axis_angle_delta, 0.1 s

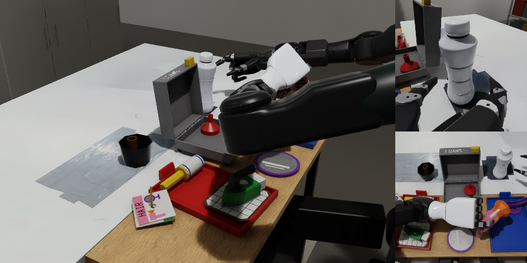R 630 -208 116, 41 87 -26, 90 -43 1, 71, tips 22 51 204, 19 140 201, 3 68 134, -20 76 137, -43 84 138. L 349 -57 189, 6 -84 -55, -45 -51 73, 41, tips 5 82 186, 9 144 182, 20 97 133, 42 104 129, 65 111 125. Camera 57 906 578, 45 -76 -48, -86 -51 1

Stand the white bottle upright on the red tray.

right position: 0.0 0.0 0.0; rotation: 0.01 -0.80 0.60 0.1; gripper: 7.6; thumb: 0.0 0.1 0.0; index: 0.0 -0.1 0.0; middle: 0.0 0.0 0.0
left position: 0.0 -0.9 -0.5; rotation: 0.15 -0.94 -0.30 8.5; gripper: 3.1; thumb: 0.0 0.0 0.0; index: 0.0 0.1 0.0
